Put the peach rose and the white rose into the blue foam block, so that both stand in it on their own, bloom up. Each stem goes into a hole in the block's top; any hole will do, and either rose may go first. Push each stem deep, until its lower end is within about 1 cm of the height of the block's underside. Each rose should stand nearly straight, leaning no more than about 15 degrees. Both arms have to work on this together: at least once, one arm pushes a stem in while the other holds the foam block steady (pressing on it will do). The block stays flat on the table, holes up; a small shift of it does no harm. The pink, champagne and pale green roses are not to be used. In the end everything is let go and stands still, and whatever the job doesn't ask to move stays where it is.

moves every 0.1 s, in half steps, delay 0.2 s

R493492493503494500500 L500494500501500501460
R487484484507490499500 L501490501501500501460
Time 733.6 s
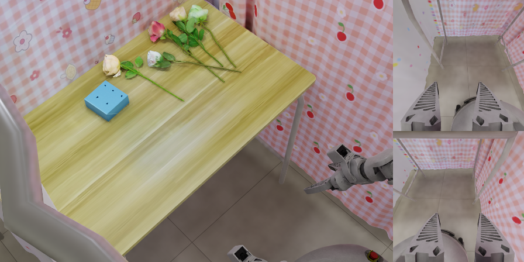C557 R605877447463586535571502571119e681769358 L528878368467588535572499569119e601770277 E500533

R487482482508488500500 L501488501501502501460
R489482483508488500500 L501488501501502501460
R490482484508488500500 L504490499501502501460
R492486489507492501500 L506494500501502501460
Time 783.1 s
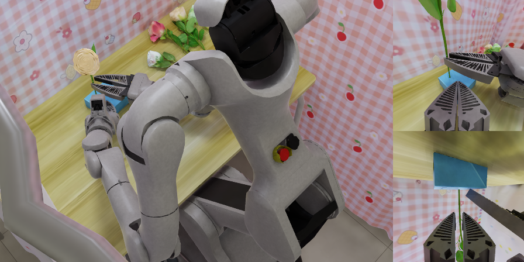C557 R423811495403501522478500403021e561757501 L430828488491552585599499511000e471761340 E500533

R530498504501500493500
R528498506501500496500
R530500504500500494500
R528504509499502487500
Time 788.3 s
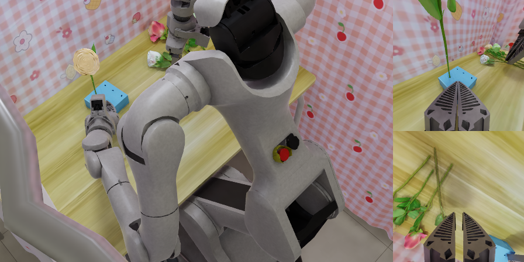C557 R485827524491600503477501403021e562703534 L430828488491552585599499511000e471761340 E500533

R516496521497496486500
R514498523499496487500
R518498524499496484500
R521498524497496483500
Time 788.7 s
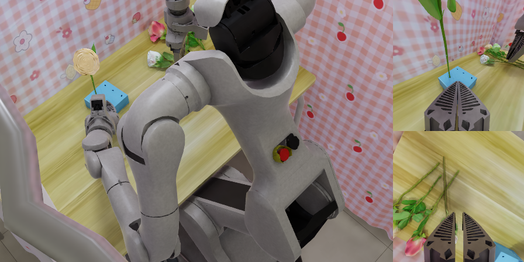C557 R489828529502600500479500402021e553702534 L430828488491552585599499511000e471761340 E500533

R521498521497496486500
R520500523499496487500
R517504517500498489500
R517510511500498492500
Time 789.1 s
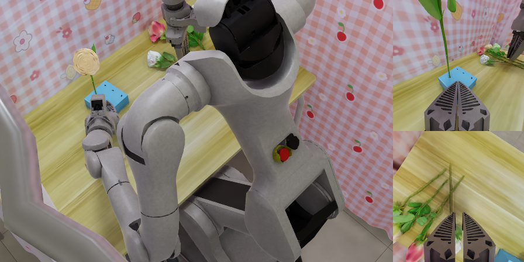C557 R492827532511599498481500402021e547702534 L430828488491552585599499511000e471761340 E500533

R518512507499498493500
R520510509e489488500
R517510509e489482500
R499502516501498499500
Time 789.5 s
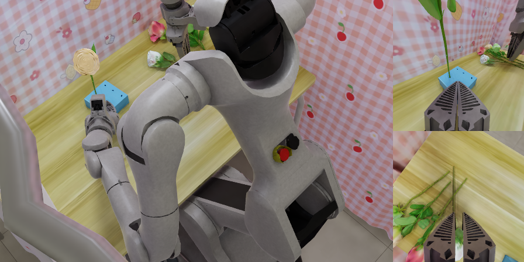C557 R495830534516599497482500402021e544703534 L430828488491552585599499511000e471761340 E500533

R500500514
R508504511
R514504508
R516506507500500494500e489488500
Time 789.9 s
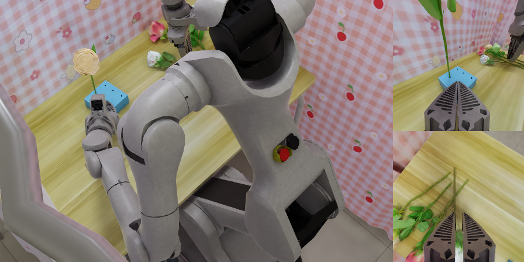C557 R495831535517599497482500402021e542701534 L430828488491552585599499511000e471761340 E500533

R516506507e486486500
R494498511
R499498510
R503500508
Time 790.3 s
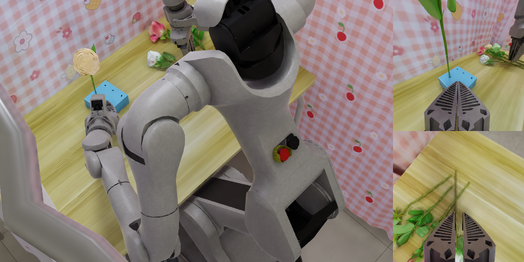C557 R498832536520598496482500402021e540700533 L430828488491552585599499511000e471761340 E500533

R504502510
R504502510501498499500e490488499
R506502508e487488499
R494498511
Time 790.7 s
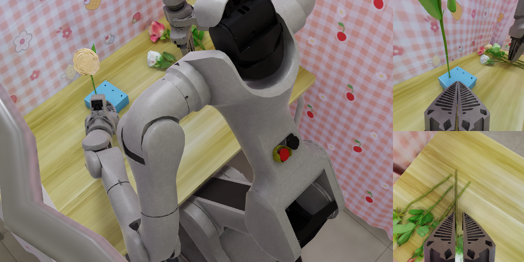C557 R499833536520598496483500402021e540700533 L430828488491552585599499511000e471761340 E500533

R500500508
R504500510500500497500
R504502510
R510502507
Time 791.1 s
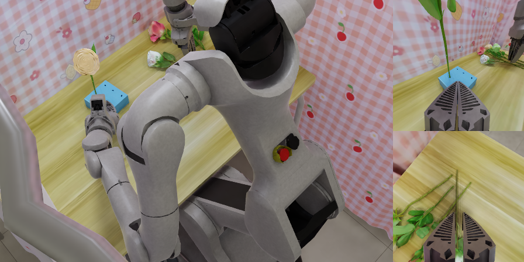C557 R498833537520598496483500402021e539699533 L430828488491552585599499511000e471761340 E500533

R513504504
R513502504e494490500
R511500503e494490500
R493494504
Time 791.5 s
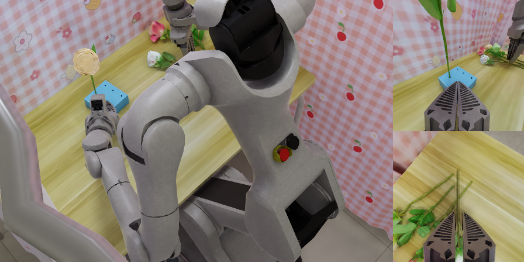C557 R501835537522597496483500402021e538699533 L430828488491552585599499511000e471761340 E500533

R496496504
R497498503
R500498503
hold
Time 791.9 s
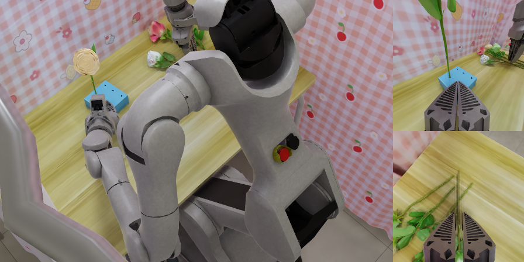C557 R500834538521598496483500401021e538698533 L430828488491552585599499511000e471761340 E500533

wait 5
R501502501
R501504501
R501506499
R501508499
R503508500
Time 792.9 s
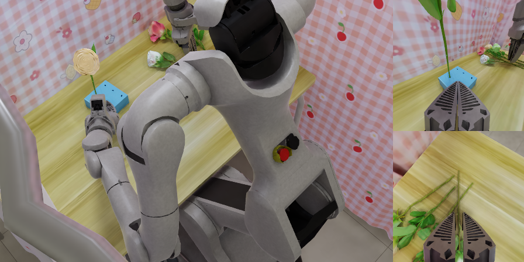C557 R499834538521598496483500401021e538698533 L430828488491552585599499511000e471761340 E500533

R504510499
R504510499
R504510499
R504510499
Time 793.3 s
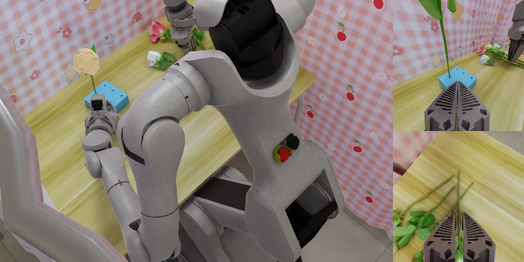C557 R499835538521598497483500401021e537698533 L430828488491552585599499511000e471761340 E500533

R506510497e493498499
R506510497e493498499
R496504499
R496504499
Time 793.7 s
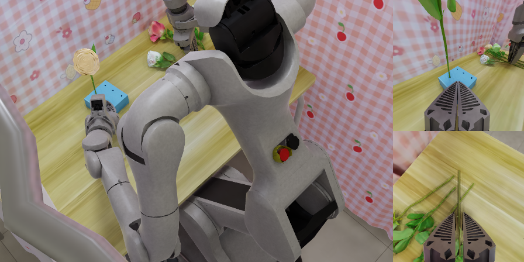C557 R501837538522598497483500401021e537699533 L430828488491552585599499511000e471761340 E500533

R499506499
R500506497
R503508497
R503510497
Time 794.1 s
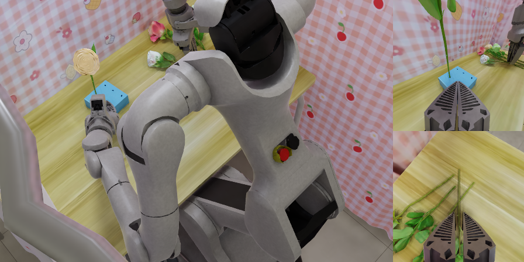C557 R500837538521598497483500401021e537699533 L430828488491552585599499511000e471761340 E500533

R503510497
R504510499
R504508499
R504508496
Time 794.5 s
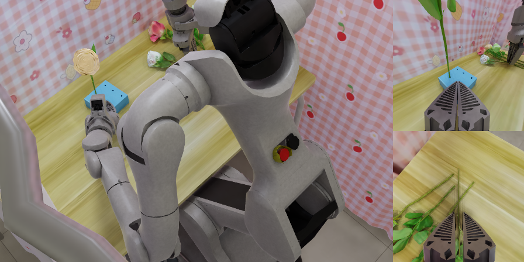C557 R500838538521598497483500401021e537699533 L430828488491552585599499511000e471761340 E500533

R506510497
R506510497
R504508499
R503506500
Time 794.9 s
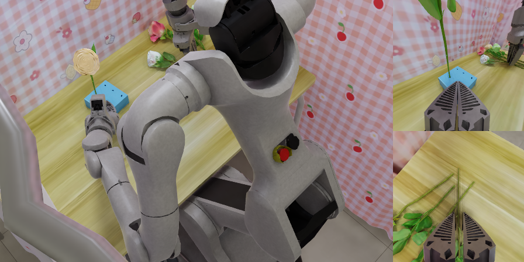C557 R500839538521598497483500401021e537700533 L430828488491552585599499511000e471761340 E500533

R503504500
R503504497
R503504497
R501504499
hold
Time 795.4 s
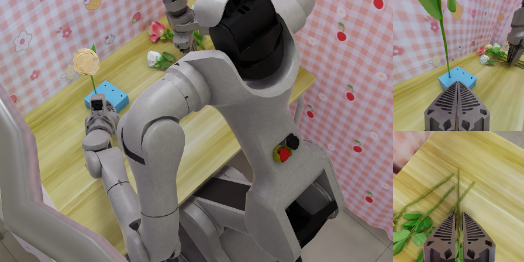C557 R501839538521598497483500401021e537700533 L430828488491552585599499511000e471761340 E500533

hold
R500500500500500500479
R500500500500500500479
hold
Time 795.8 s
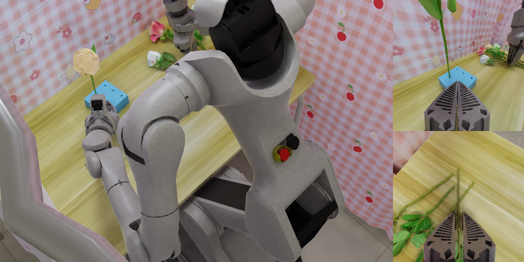C557 R501840538521598496483500401013e537700533 L430828488491552585599499511000e471761340 E500533

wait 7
R482460487503502508497
R465420476504502516497
R458432483504502518497
R466462491504502516497
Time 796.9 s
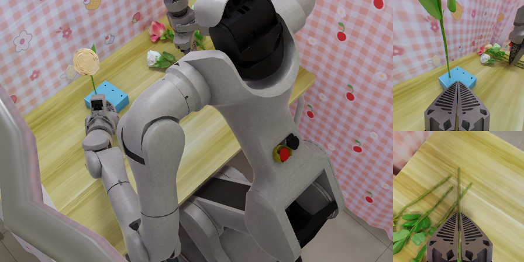C557 R500836535519598497483500402004e539698533 L430828488491552585599499511000e471761340 E500533

R473480487503504511497
R475482486503504511497
R473482487501502513497
R473480487501502513497
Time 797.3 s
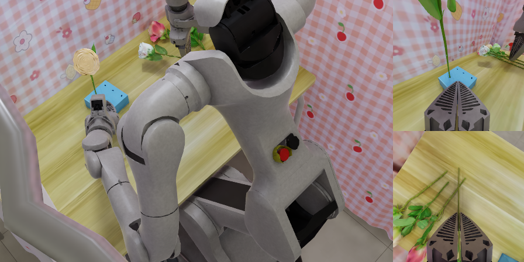C557 R494828532509600500481501402004e546692535 L430828488491552585599499511000e471761340 E500533

R473480490503502511497
R479484490503502508497
R479486490503502508497
R476484487501502510497
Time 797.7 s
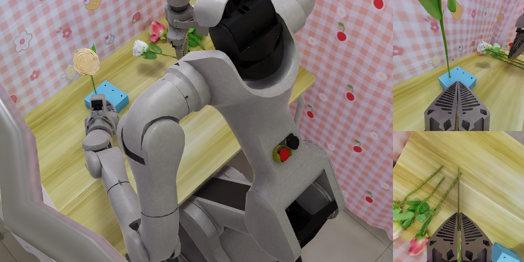C557 R489826529502600501480501402004e550690535 L430828488491552585599499511000e471761340 E500533

R475482486501502510497
R475480486503502511497
R475480486501502513497e525504500
R475482486501502513497
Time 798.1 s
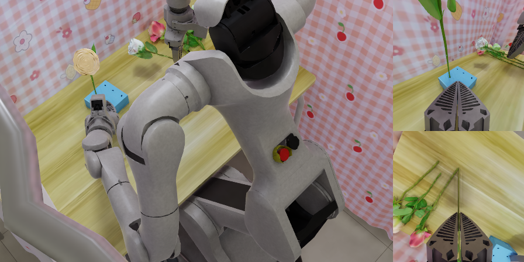C557 R485823527495600502479501402004e553689535 L430828488491552585599499511000e471761340 E500533

R476486487503502511497
R483488489501502507497
R482488490503502508497
R477484489503502511497
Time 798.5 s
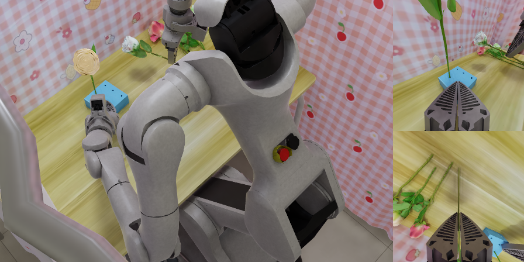C557 R481820523488599504477501403004e558690535 L430828488491552585599499511000e471761340 E500533

R476482487503502511497
R475482489503502511497
R473482487503502511497
R475482489503502511497
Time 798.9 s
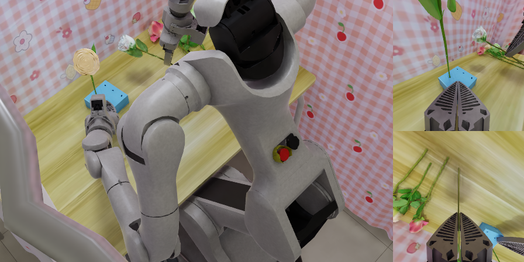C557 R477818521481598505476501403004e561690535 L430828488491552585599499511000e471761340 E500533

R475482489503500511497
R480486491503500508497
R482486490503502508497
R477484489501502510497
